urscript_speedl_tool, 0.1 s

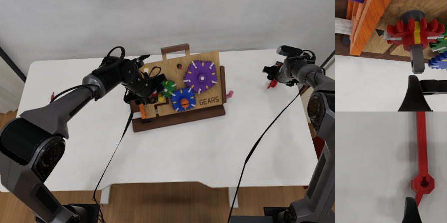R 388 790 491, 16 91 37, 91 1 -41, 42. L -86 671 364, 27 95 16, 87 -31 37, 48. Camera 873, -5 91 41, 100 6 0

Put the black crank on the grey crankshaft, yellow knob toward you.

speedl(in_tool([0.000, 0.000, 0.000, 0.00, 0.00, 0.00]), a=5) # right
rq_move(148) # right
speedl(in_tool([0.000, 0.000, 0.000, 0.00, 0.00, 0.00]), a=5) # left
rq_move(244) # left
